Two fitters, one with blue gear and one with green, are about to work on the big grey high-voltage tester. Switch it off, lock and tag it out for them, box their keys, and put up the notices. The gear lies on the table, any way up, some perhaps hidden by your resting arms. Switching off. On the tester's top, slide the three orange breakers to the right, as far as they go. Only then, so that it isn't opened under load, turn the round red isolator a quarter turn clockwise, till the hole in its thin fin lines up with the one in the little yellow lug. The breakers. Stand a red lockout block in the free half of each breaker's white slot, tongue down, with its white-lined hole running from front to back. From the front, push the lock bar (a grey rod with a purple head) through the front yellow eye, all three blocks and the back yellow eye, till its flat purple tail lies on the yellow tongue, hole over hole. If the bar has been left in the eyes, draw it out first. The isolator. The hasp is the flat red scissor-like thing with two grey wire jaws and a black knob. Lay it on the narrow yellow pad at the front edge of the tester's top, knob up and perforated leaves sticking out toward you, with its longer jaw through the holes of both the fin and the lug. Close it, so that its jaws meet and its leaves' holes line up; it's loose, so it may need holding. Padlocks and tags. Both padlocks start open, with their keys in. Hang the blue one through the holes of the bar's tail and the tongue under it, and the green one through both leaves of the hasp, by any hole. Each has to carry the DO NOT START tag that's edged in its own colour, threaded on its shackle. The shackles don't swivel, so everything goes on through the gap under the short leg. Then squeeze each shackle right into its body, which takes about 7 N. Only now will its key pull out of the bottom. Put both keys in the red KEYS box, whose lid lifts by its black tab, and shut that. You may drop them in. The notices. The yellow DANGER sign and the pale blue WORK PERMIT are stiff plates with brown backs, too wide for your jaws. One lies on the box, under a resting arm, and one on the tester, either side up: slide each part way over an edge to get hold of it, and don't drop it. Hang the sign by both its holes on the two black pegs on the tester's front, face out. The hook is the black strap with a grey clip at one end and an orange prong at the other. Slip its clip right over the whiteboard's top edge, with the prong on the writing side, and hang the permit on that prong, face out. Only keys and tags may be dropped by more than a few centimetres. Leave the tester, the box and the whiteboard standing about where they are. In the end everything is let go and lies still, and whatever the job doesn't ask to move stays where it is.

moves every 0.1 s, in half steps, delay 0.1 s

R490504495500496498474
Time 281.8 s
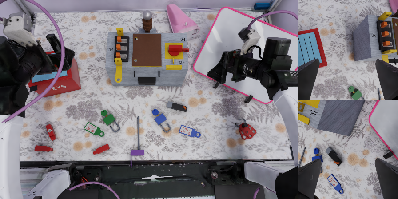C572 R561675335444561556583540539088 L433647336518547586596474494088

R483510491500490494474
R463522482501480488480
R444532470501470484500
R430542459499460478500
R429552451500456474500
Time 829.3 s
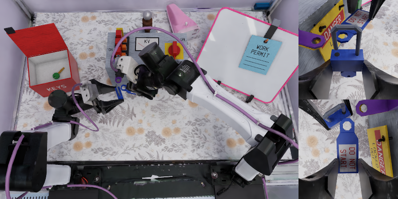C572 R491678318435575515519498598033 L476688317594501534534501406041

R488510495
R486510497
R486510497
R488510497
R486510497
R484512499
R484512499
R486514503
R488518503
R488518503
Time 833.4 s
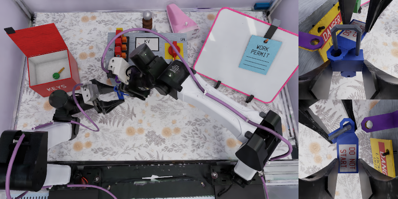C572 R485679317435575513518499598033 L477688317594501533533501406042

R500504502
R500504502
R500504502
R500504502
R500504502
R500504502
R500504502
R502504502
R504504502498502498490
R506506502
R506506500498502494490
R504506500498502494490
R504506498
R502506500
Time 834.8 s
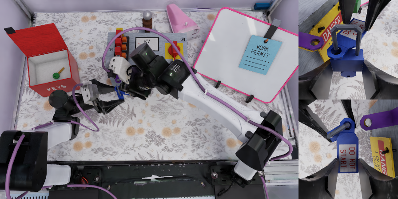C572 R486679318436575513519499598033 L477688317594501533533501406042

R500506500
R500506500
R498506502
R500508502
R500510502
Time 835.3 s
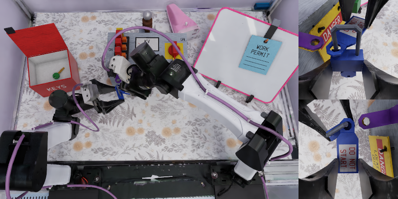C572 R487678318436576514519498598033 L477688317594501533533501406042

R500508500
R498506500
hold
hold
hold
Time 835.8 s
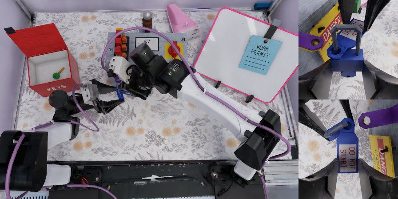C572 R487680318437577513520499598033 L477688317594501533533501406042

hold
R498496500
R498494500
R498492498
R500494498
R502496496
R502496496
R500494496
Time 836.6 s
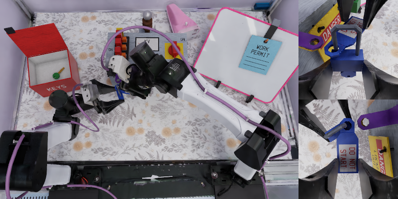C572 R486679318437576514520499598033 L477688317594501533533501406042

R500492496
R500490496
R500488496
R502488496
R502488496
